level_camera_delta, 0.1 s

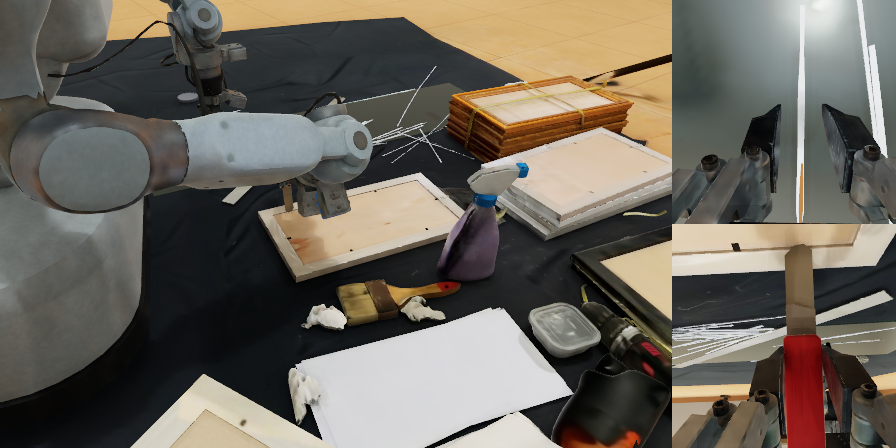R -94 526 877, -33 60 73, -91 1 -42, 23. L -277 594 1116, 0 100 -1, 54 -1 -84, 25. Camera 610, 0 59 81, 100 0 0

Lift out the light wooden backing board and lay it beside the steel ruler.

R496503507499500500477 L516469490500500500506
